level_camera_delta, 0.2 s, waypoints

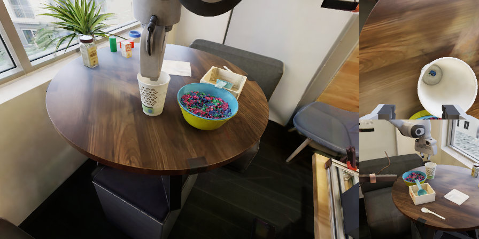R -31 210 409, 0 100 8, 3 -8 100, 44. Camera 373, 8 66 75, 99 -12 0

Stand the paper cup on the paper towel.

R491535507504506499501
